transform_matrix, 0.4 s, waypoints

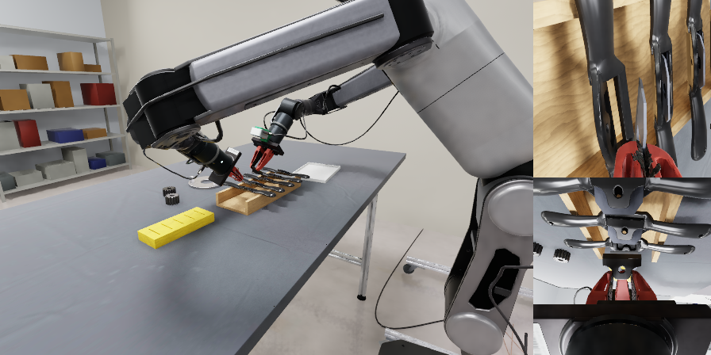R 389 12 113, 19 69 -70, -98 17 -10, 22. L 401 88 90, -8 -77 -63, -24 -60 76, 1. Camera -85 760 353, 48 -82 -30, -86 -51 0
right matrix: -0.050 -0.980 0.192 0.389 -0.702 0.171 0.691 0.012 -0.710 -0.100 -0.697 0.113; gripper: 0.022
left matrix: 0.967 -0.243 -0.078 0.401 -0.213 -0.600 -0.771 0.088 0.140 0.762 -0.632 0.090; gripper: 0.001

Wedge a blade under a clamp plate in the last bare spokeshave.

right matrix: -0.051 -0.980 0.192 0.390 -0.698 0.172 0.695 0.015 -0.715 -0.099 -0.693 0.110; gripper: 0.005
left matrix: 0.968 -0.239 -0.082 0.400 -0.213 -0.597 -0.773 0.086 0.136 0.766 -0.629 0.089; gripper: 0.000
